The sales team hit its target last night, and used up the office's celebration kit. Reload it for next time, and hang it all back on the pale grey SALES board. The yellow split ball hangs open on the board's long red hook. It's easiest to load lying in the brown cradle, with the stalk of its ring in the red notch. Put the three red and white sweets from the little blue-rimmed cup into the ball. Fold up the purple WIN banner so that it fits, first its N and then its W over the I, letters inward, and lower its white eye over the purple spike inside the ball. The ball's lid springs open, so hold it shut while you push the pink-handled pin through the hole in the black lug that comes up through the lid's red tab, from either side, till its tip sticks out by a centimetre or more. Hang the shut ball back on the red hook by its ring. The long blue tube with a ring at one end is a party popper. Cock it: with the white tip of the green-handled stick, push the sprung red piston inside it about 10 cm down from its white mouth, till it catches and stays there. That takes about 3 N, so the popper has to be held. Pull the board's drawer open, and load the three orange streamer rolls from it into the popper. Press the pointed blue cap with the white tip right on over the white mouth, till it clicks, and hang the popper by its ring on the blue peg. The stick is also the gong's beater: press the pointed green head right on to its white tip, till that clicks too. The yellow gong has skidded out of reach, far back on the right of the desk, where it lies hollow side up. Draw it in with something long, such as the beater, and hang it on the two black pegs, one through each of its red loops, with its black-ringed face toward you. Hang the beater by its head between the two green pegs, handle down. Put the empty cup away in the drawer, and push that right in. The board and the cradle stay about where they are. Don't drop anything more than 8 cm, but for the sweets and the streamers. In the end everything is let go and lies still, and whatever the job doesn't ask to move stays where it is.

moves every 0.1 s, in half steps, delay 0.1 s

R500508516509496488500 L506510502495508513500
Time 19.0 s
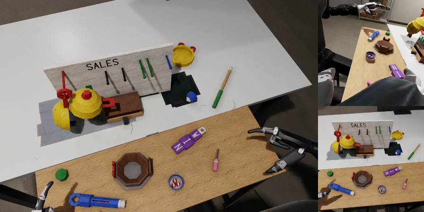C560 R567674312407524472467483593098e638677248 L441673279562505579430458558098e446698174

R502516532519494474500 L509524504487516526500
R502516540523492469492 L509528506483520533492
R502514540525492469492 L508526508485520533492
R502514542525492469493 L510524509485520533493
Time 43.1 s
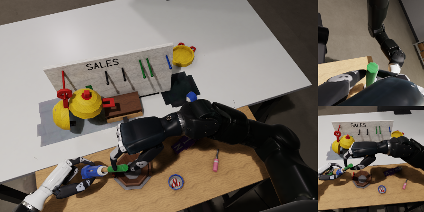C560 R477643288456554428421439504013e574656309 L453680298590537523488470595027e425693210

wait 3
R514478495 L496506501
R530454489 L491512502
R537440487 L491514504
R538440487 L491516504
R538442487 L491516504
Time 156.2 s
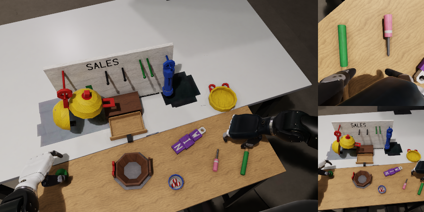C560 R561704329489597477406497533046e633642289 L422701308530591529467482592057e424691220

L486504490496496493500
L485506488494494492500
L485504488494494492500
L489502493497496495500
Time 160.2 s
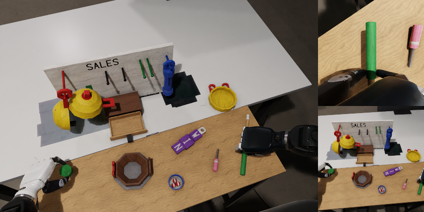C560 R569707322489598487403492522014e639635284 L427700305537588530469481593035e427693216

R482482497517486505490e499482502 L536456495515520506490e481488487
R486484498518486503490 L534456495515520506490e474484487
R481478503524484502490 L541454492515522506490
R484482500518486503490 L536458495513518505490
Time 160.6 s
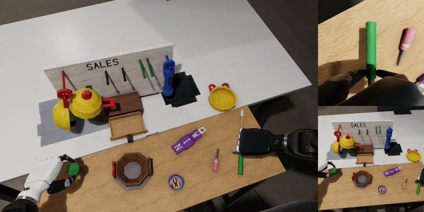C560 R565705322488599500401488509014e639634284 L435692304541585533484471594035e425692215

R482482497517486505490 L540456496513520505490
R482482499522484504490 L547450494515526506490e473478499
R482484497518486503490 L541452494515522506490e469474498
R482484499517486505490 L537454493514520508490
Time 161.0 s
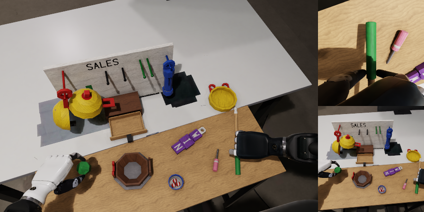C560 R561702322486598512401486495014e639634284 L444685302545583534499463593035e423690216

R480482499521482506490e497492505 L547450494515524506490
R480484497517486505490e496490507 L545452495513522505490
R480484497518486503490 L545452495513522507490e473472516
R477480502522482504490 L550448492514526508490e470466519
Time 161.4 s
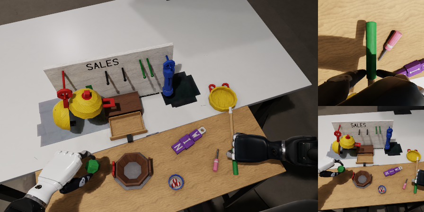C560 R558700321482596523403485483014e639633285 L453677301548581534514455588035e420687218

R478484498517484505490 L541452492513522507490
R478484498517484505490 L543450493513522505490
R478484496520482503490 L552448491513526505490
R480484497517486505490 L550452492513524507490e480466536
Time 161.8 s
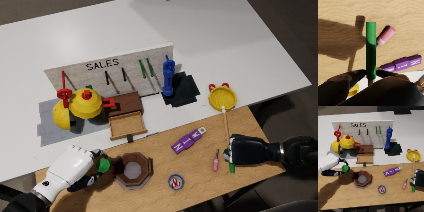C560 R554697321476591534406487469014e638634285 L463668300552580531529449581035e416682223

R478484498517486505490 L550450492513524507490e479460540
R478484498520484503490 L550446490511524507490
R478484496517484505490 L550446492511522507490
R478484496517484505490 L552446491511524507490
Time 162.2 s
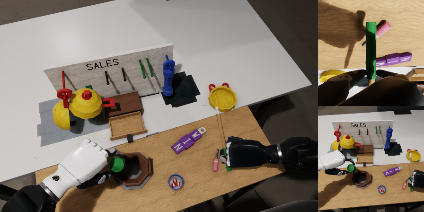C560 R550695320470586542410490457014e638635286 L473660298554580527543446572035e414677231

R478484498519484505490 L556446490511526507490e492452556
R478484498519484505490 L556446490511524507490e492448556
R478484498519484505490 L552446489511524507490
R478484498519484505490 L554442489509524506490
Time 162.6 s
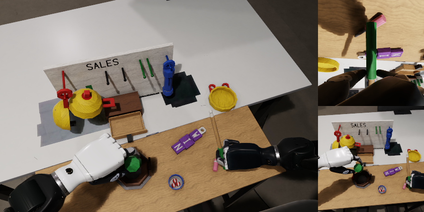C560 R545693319463579549417495445014e636636287 L484651295556580522557444561035e413669241

R479484501518484503490 L556444490509524506490
R479484501518484503490 L559444488509526506490e509434562
R477480500519484505490 L559444486506526508490e509428560
R477482500519484505490 L554446489506522508490
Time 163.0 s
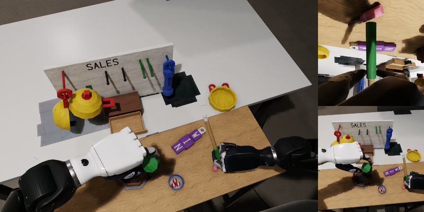C560 R542691319456572554423501436014e635637288 L493643293556581515567444549035e415661251

R475480502524482504490 L532462496507512504490
R471476501528478505490 L513484497503506503490
R467474500529476508490 L502496499e488480497
R467474502529476508490 Le486482492
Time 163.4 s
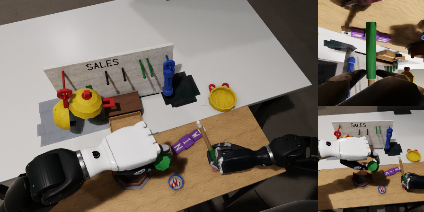C560 R536687318445560558434512426014e633638290 L500636292555583512573445541035e417653259

R467474502530476506490 L496498499
R465474501530476506490 L496498499
R465472501529476508490e483520510
R465474499529476508490e483524510
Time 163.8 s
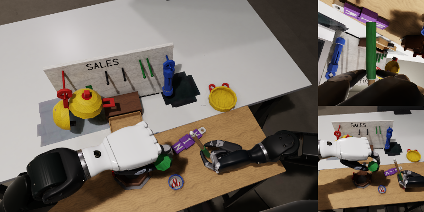C560 R530683317432545558448527419014e629640293 L500636292555583512573446541035e416651259

R479484501515488504490
R484490500512488503490
R481484501517486505490
R481482503519486505490 Le493492496
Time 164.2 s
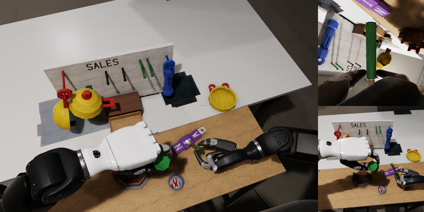C560 R525681316425536555457536417014e627642295 L500636292554583512574446541035e416651258

R487484503512492503490e494518500 Le493492494
R489486503510494503490e497520497
R489490501510492503490
R488494499510490503490
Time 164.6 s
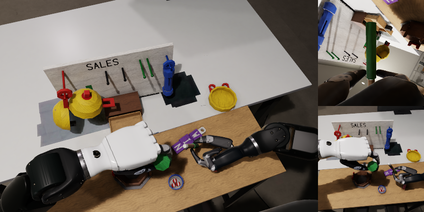C560 R522678316420530552463544418014e625644296 L500636292554583512573446541035e415650258

R487488501512492503490
R487486501512492503490
R491486502507494504490e496514499
R497490505e499514498
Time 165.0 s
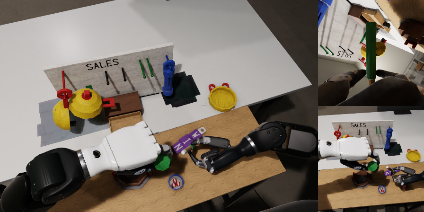C560 R520677316417526549468549419014e623646297 L500636292555583512573446541035e415650258

R501496504
hold
hold
hold
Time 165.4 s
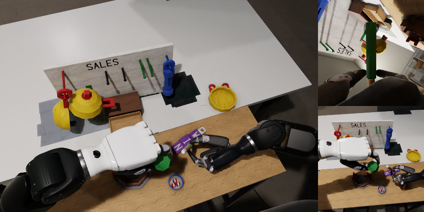C560 R520676316416524548467549419014e623647297 L500636292555583512573446541035e416650258

L521498507499500498490
L538496512499502498490
L538496512
L532496510499502498490
L528498513
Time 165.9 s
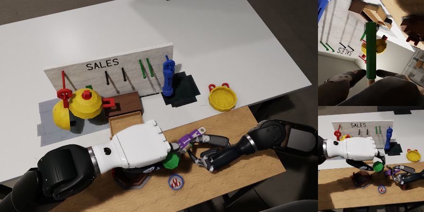C560 R520676316416524548467549419014e623647297 L505636293555583511574446540035e419650262

L528498513499502498490
L524498510
L514498508
L508504508
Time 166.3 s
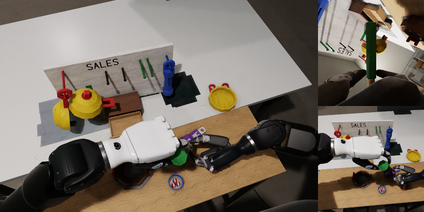C560 R520676316416524549467549419014e623647297 L509636295556582509574445540035e422650265

L506510510
L506514510
L506516510
L504512507
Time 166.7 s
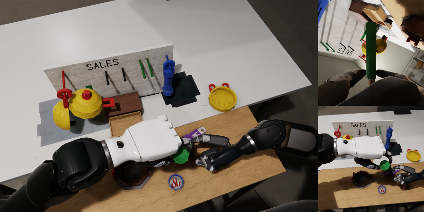C560 R520676316416524549467549419014e623647297 L510637296556582510574445540035e423650266

L503506503
hold
hold
hold
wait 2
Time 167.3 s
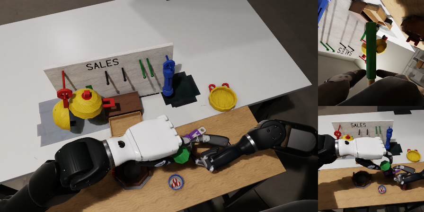C560 R520676316416524549467549419014e623647297 L510638297556582510574445540035e423651265

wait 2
L501502504
L502506509
L504510509502500501490
L504512507
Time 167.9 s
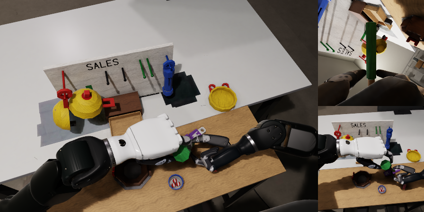C560 R520676316416524549467549419014e623647297 L511639298556582510573445540035e424652266

L503510503
L503512505
L502512507
L503512505
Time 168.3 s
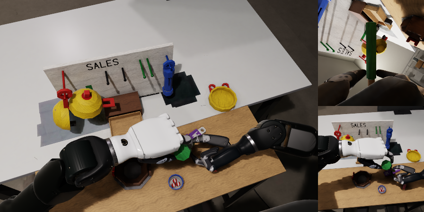C560 R520676316416524549467549419014e623647297 L511641299556582511573445539035e425654266

L503512505
L503512505
L503510505
L503510505
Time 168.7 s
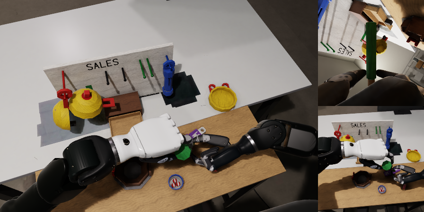C560 R520676316416524549467549419014e623647297 L512643300556582511574445539035e425655265

L504512507
L503512505
L503512505
L502514507
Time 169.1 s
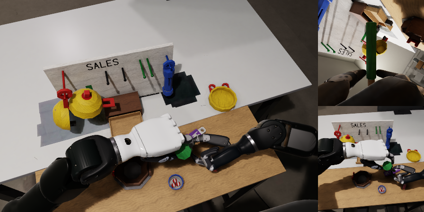C560 R520677317416525549467549419014e623647297 L512644301556582511573444539035e426656265

L503514505
L502514507
L502516507
R497498497 L502516507
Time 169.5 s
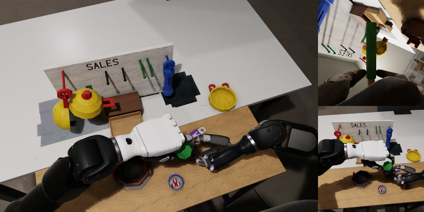C560 R520677317417525549467549419014e623647296 L513646302557582511573444539035e426658265

L502516507
R497498497 L504520509
R497496497 L502520509
R495494495 L500500500500500500490
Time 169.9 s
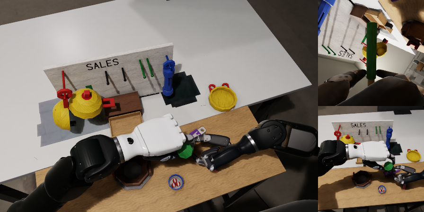C560 R521678317417526550467549420014e623647296 L514647303557581511573443538035e427659265

R495492495 L500500500
R495492495
R495494497 L499504502
R497494497 L499504504
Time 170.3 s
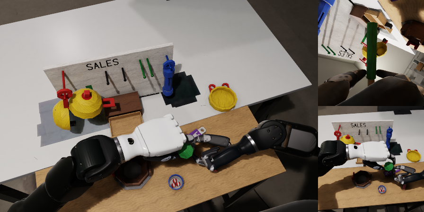C560 R521678317417526550467549420014e623647296 L514647302558581511573443537035e427659265

R497494497 L498504501499500502531
R497496497 L497504497498500501531
R497496497 L496504499498498501521
R507512512499504496490 L496502499500498500506
R509512513499506496490 L481480495
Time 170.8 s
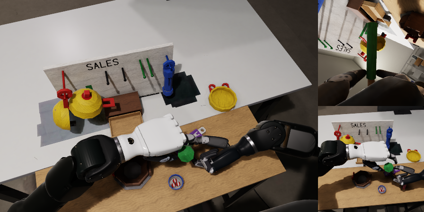C560 R519675315415523547468549419014e623647297 L514647303558581511573443538055e427659265

R506510508 L465456493
R505508503 L454458494505492497500
R503504503e502516492 L451470498510486492500
R503502503e502518492 L450496493513480483500
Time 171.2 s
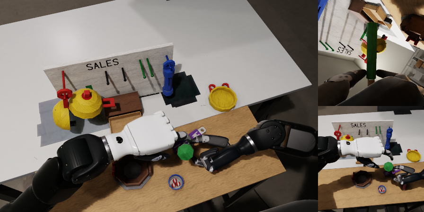C560 R520676316416524549467549419014e623647296 L508641301559580514571441538055e423657262

L450512495516474479500
R496504499497512503490 L449526489516474479496
R495502503494526507490 L448528486516476477500
R496504501491532510490 L444530485518478480500
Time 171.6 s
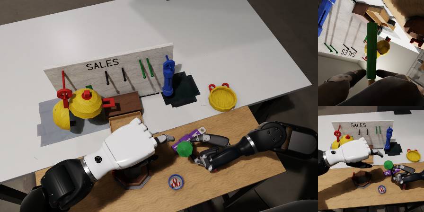C560 R519676317419523554461548421014e624650295 L500641301566567535555426539055e418667250

R498504499491532510490 L442534485521478483500
R498504499491532510490 L443534481524480486500
R496504499491530512490 L443536479524482486500
R494504498491530512490 L440538478526484486493
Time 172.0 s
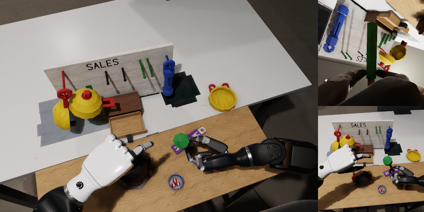C560 R519677319433521571440540431014e625655291 L489645299566550556540413529055e418680231

R492504500491532512490 L436540477528488489493
R490502499491532512490 L434542477528492489495e493514401
R490502499491530512490 L434538477528496489500e481494414
R483504508490530514490 L431546472528500497495
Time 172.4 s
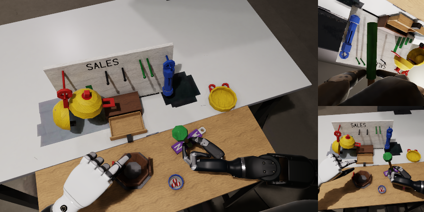C560 R518678321450521584422533446014e623663289 L477649295566526570530405508049e418687213

R479506515490532514490e457536507 L430542474530504497500
R481504508494518509490e469510517 L456532485513502499500e455452476
R477500510496514507490 L482518497
R476498527495526511490
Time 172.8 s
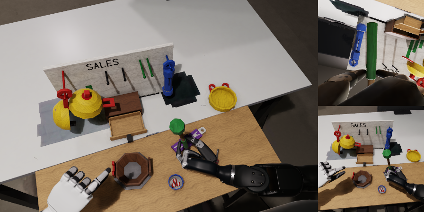C560 R516680323465523591412525460014e616669290 L467656291567514573527404493045e412681205

R466506537491532512490 L498494499e476470504
R457510538490532514490e419532518 L498494499e471464507
R453512546492532514490e413522525 L498496499
R445508552495528513490 L498494499
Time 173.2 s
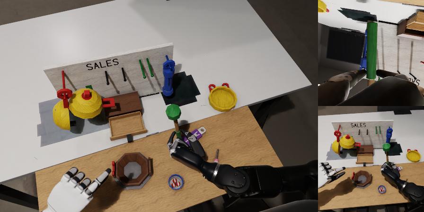C560 R512683331486526595403517481014e604675292 L467656291567515573528404493045e409676205

R458500535496516509490
R458504533494514509490 Le473462509
R460506552496522509490e430502515 Le470454513
R461506546496520509490e432498515
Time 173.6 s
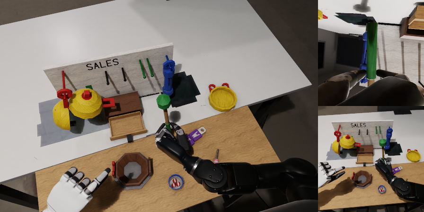C560 R505685340499529596401511495014e591678294 L467656291567514573527404493045e407674206

R456502542498514508490
R460506543496514507490
R463508540494514507490 Le483472510
R467502531496512507490 Le483468510
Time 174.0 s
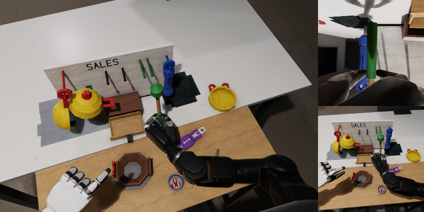C560 R498688349509531595401508507014e579678296 L467656291567514573528404493045e405671206

R479498517497506505490
R486500515
R491502520499504504490
R492502523
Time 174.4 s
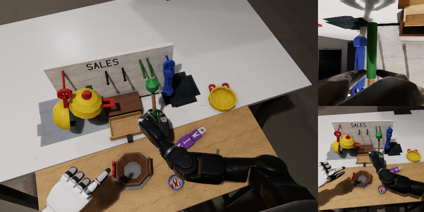C560 R495689353513533594401506512014e573678296 L467655291567515573528404493045e403668207

R490500516
R492498514 Le492484506
R494500515 Le492484506
R494500517498502501490
